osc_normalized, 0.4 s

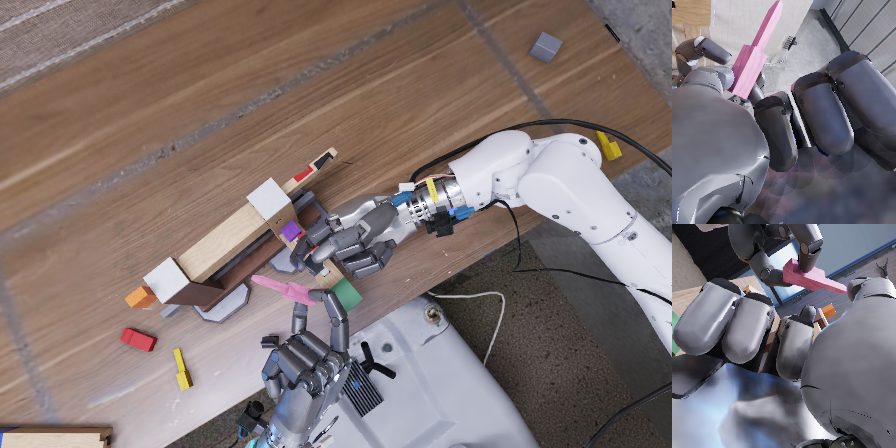R 458 -6 237, -15 86 49, -15 -51 85, 36, tips -24 -141 237, -20 -181 236, -4 -138 138, 19 -142 130, 32 -145 124. L 426 17 221, 96 -28 5, -20 -54 82, 14, tips -44 154 225, -43 175 226, -18 138 131, 4 142 127, 22 144 123. Camera 386 2 768, 18 -11 -98, -54 -84 0

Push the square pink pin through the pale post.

[0.102, -0.362, 0.358, -0.106, -0.308, -0.223, 0.19, 0.000, 0.000, 0.000, 0.000, 0.000, 0.000, 0.000, 0.000, 0.000, 0.000, 0.000, 0.000, 0.000, 0.000, 0.000, 0.059, -0.251, 0.005, 0.079, 0.431, -0.112, 1.00, 0.000, 0.000, 0.000, 0.000, 0.000, 0.000, 0.000, 0.000, 0.000, 0.000, 0.000, 0.000, 0.000, 0.000, 0.000]
